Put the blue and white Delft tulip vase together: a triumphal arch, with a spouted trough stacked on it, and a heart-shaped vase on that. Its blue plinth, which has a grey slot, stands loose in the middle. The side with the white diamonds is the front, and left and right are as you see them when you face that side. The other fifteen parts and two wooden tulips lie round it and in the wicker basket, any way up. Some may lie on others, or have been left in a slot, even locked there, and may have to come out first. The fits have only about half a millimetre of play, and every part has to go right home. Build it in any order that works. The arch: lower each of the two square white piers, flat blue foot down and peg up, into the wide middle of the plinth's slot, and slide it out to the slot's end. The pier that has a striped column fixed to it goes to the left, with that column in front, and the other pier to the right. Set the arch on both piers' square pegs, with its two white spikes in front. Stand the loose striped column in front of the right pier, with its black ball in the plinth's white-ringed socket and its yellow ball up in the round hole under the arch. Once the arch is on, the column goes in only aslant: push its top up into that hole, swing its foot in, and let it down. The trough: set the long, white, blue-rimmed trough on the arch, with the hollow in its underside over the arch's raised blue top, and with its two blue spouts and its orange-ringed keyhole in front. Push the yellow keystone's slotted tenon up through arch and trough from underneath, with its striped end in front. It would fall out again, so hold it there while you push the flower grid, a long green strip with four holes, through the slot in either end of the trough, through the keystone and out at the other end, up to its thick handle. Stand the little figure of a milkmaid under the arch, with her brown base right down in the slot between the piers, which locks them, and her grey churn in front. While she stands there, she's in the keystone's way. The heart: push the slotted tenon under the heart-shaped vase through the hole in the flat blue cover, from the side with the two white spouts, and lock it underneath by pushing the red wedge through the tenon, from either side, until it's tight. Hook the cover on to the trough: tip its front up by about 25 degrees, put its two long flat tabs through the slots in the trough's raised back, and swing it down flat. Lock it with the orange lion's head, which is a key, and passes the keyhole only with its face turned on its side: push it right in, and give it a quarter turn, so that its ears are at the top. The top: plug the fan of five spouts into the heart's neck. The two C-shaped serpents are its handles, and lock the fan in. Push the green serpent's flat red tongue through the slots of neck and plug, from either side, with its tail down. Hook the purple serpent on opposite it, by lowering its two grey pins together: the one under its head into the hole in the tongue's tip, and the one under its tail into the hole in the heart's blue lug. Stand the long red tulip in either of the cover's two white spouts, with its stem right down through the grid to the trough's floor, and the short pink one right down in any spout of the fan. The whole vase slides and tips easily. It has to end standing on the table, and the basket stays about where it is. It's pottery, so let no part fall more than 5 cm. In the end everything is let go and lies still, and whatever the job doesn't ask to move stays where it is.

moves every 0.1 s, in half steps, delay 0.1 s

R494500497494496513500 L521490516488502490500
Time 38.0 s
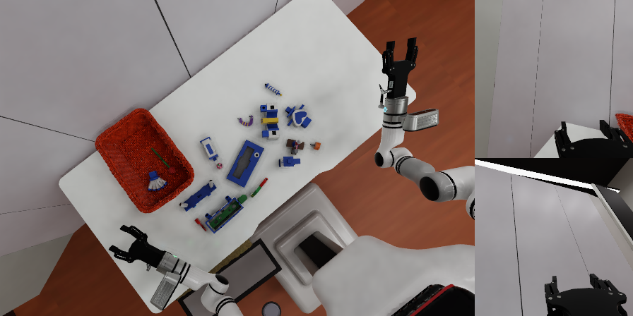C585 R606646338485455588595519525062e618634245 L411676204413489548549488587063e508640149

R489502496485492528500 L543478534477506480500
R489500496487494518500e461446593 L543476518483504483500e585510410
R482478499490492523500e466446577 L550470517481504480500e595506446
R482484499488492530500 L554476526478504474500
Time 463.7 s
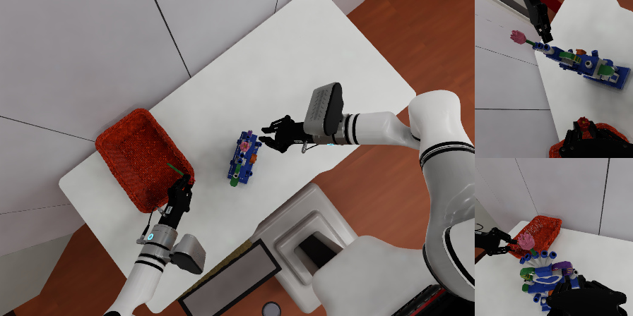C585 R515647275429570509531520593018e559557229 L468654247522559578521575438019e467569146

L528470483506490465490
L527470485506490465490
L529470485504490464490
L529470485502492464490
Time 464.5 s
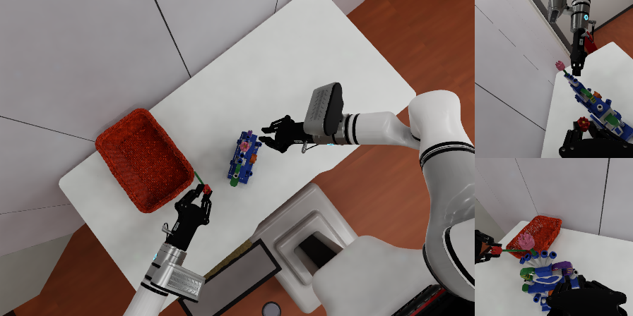C585 R515647275429570509531520593018e559557229 L481641242538537585564555447019e467571138

L529468487500496464490
L529470487500498464490
L529468487500500464490
L529470487499500463490
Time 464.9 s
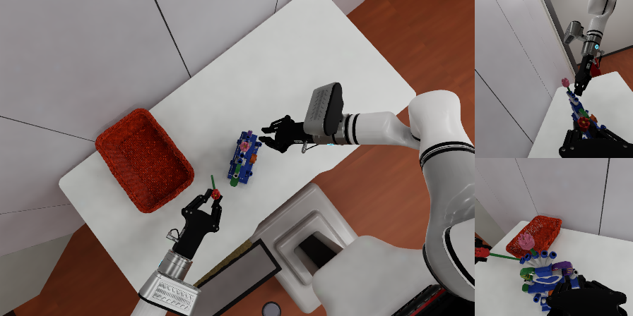C585 R515647275429570509531520593018e559557229 L488634239545525586578536448019e467573136

L529470487500498464490
L531470487501498462490e501520486
L521490496500500476490
L510508502501500492490
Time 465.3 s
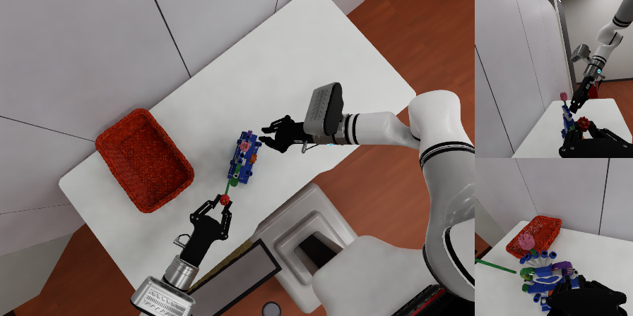C585 R515647275429570509531520593018e559557229 L494628237550513586585514449019e467576135

L505514505501500496490
L505512505499500494490
L505512505
L505510505501500496490
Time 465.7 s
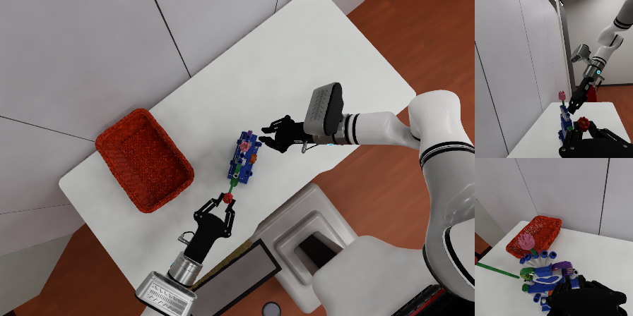C585 R515647275429570509531520593018e559557229 L495630238550512586585511449019e467579136

L502506502
hold
hold
hold
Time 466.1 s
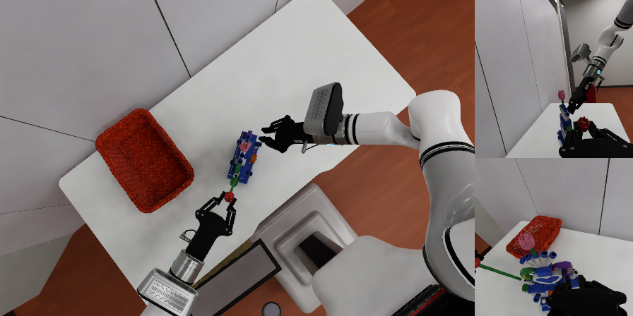C585 R515647275429570509531520593018e559557229 L496631238550511586585511449019e467580137

L500506502
L500510502500498498490
L499512504
L497512504
L498508502
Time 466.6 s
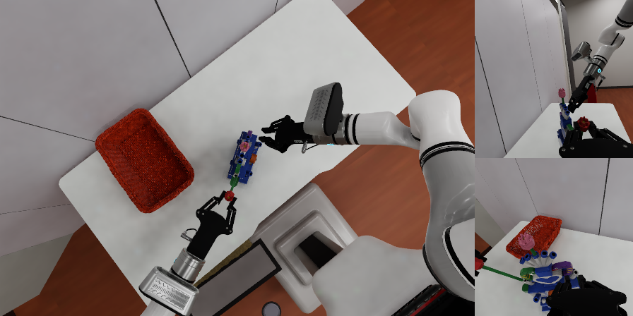C585 R515647275429570509531520593018e559557229 L496633239550510586586510449019e467582137

hold
hold
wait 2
L502504502500498500490
L501510506
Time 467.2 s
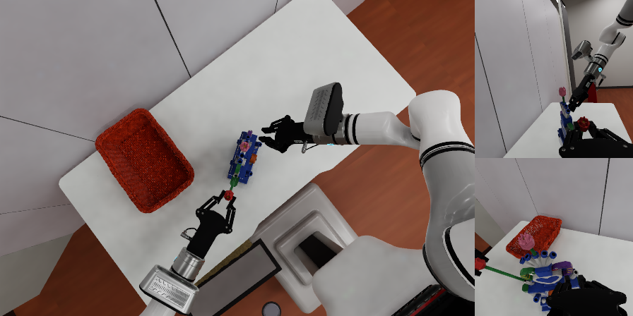C585 R515647275429570509531520593018e559557229 L495634239550510586586510450019e467583137

L503510507498498500490
L501510506
L501506504
L502504502
